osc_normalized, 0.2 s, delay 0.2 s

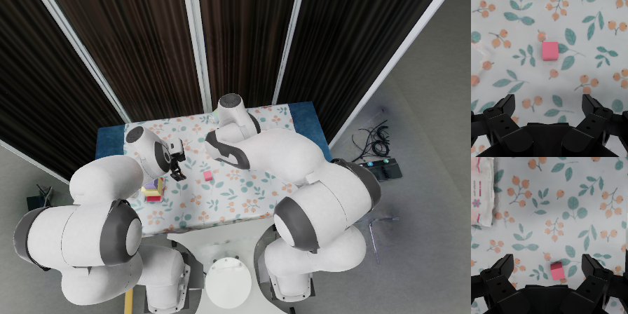R 430 -59 215, 0 0 -100, -100 5 0, 85. L 395 167 153, 4 -29 -96, -98 -18 2, 85. Camera -92 -37 1173, 46 -3 -89, -8 -100 -1

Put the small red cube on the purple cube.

[0.058, -0.357, 0.045, 0.000, 0.000, 0.000, -0.99, 0.020, -0.190, -0.202, 0.179, 0.032, 0.025, -0.99]
